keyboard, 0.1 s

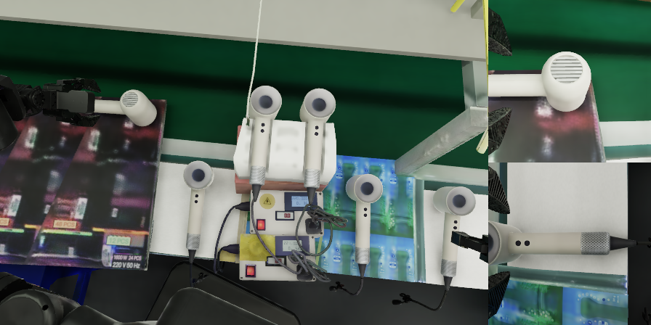R 567 1005 108, 5 94 34, -99 2 10, 68. L -393 981 457, 30 88 36, -8 40 -92, 61. Camera 1148, 0 96 28, 100 0 0

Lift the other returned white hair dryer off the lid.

L> d3 f11 w2 x1
